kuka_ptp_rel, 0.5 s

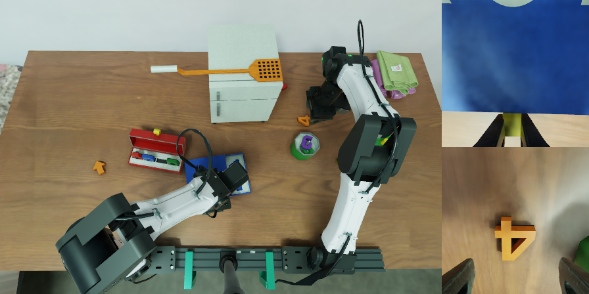R joints -4 136 116 -71 -1 84, 456 -287 61, -2 1 -100, -100 -3 2, 59. L joints -53 97 49 -43 0 -62, 157 52 25, -1 2 -100, 16 -99 -2, 12. Camera 67 33 794, 34 -1 -94, 0 -100 1

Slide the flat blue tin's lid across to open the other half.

R: GRIP(59.9)
L: PTP_REL {A1 0.10, A2 0.03, A3 0.05, A4 -0.02, A5 0.00, A6 0.10}
L: GRIP(0.0)
